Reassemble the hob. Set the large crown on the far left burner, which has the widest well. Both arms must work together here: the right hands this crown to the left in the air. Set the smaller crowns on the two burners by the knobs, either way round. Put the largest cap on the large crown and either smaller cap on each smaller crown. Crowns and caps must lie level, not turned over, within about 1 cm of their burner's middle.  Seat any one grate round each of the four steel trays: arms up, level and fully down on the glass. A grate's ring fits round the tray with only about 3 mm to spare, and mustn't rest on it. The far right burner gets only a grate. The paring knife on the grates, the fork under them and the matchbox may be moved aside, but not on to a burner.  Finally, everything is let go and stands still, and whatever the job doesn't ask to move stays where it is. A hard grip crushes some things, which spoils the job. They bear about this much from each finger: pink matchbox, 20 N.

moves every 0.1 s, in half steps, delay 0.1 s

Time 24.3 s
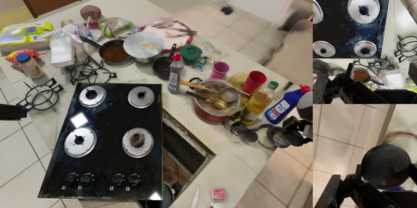C557 R646668312499600499412500548079e595531235 L411595301504588547400503503088e419552151

R462416455
R472442471
R482464484
R489478493
R494484497499504494490
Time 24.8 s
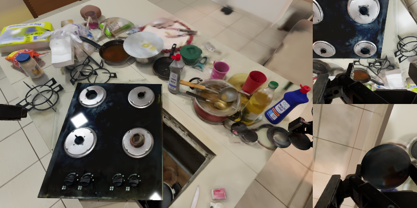C557 R642659306497600500412497548079e595527221 L411595301504588547400503503088e419552151

R496482499499504494490
R496482501
R496484499
R498488496
R499494496
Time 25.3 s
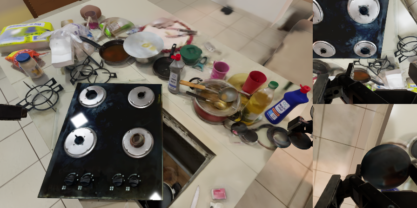C557 R641657307500600500413500549079e595527219 L411595301504588547400503503088e419552151

R499498496
hold
hold
hold
hold
